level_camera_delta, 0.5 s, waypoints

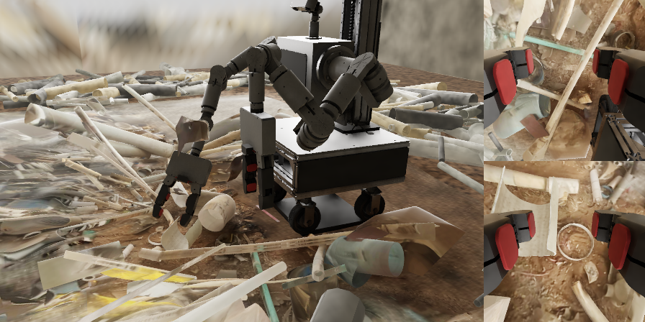R -298 842 1603, -32 76 -57, -94 -19 27, 106. L 52 596 1292, 2 100 2, -33 -1 95, 106. Camera 946, 0 34 94, 100 0 0

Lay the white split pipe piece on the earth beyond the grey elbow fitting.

R521411515500485501499 L502501499
